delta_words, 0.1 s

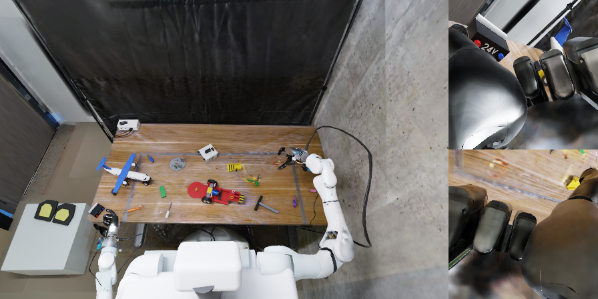R 336 1127 667, -34 94 -4, -14 -10 -99, 86, tips -39 -113 240, -37 -216 241, -7 -144 142, 13 -146 138, 32 -150 128. L -665 1321 412, -89 4 46, 46 0 89, 79, tips -43 125 234, -44 218 234, -12 152 144, 5 158 133, 24 162 123. Camera 1373, 2 83 55, 100 -2 0

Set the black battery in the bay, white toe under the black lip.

R tipaway 0 open 2t500500500i500501500l500500500 L right 3 down 1 away 2 cw 1 open 2i500500500m500500500
